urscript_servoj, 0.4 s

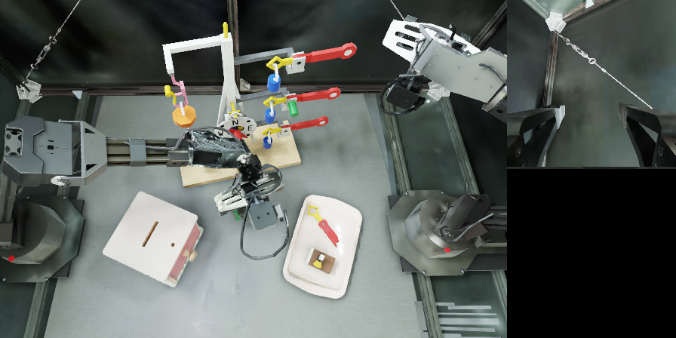R joints -43 -26 24 125 -81 82, 308 -384 330, 72 -41 -55, 49 87 0, 62. L joints 13 34 -11 -23 64 88, 39 -43 33, -33 -14 -93, 39 -92 0, 15. Camera -196 -27 821, 42 -2 -91, -2 -100 1
servoj([-0.7429, -0.4451, 0.4187, 2.1883, -1.4073, 1.4381]) # right
rq_move(8) # right
servoj([0.2199, 0.5981, -0.1950, -0.3933, 1.1157, 1.5294]) # left
rq_move(194) # left

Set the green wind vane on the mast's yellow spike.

rq_move(6) # right
servoj([0.1885, 0.4025, -0.2695, -0.1480, 1.2374, 1.6180]) # left
rq_move(255) # left
